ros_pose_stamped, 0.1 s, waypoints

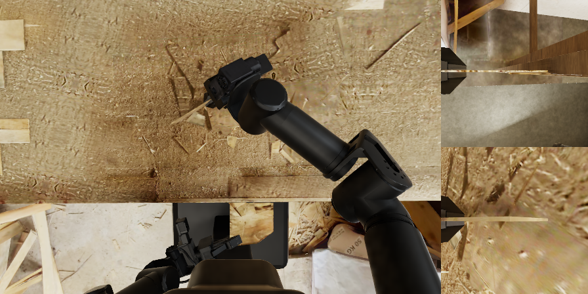R 367 54 46, -22 37 -90, -87 -50 0, 3. L -69 -18 -6, 35 -94 1, -1 0 100, 3. Camera 316 6 865, -10 2 -99, -2 -100 -2
right_pose: {position: {x: 0.3673, y: 0.0540, z: 0.0465}, orientation: {x: -0.844, y: 0.489, z: 0.192, w: 0.108}}
right_gripper: {position: 0.0026}
left_pose: {position: {x: -0.0690, y: -0.0183, z: -0.0065}, orientation: {x: 0.695, y: 0.122, z: 0.127, w: 0.697}}
left_gripper: {position: 0.0025}

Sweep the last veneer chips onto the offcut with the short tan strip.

right_pose: {position: {x: 0.3749, y: 0.0593, z: 0.0460}, orientation: {x: -0.853, y: 0.476, z: 0.189, w: 0.102}}
right_gripper: {position: 0.0000}
left_pose: {position: {x: -0.0690, y: -0.0181, z: -0.0067}, orientation: {x: 0.695, y: 0.121, z: 0.126, w: 0.697}}
left_gripper: {position: 0.0000}
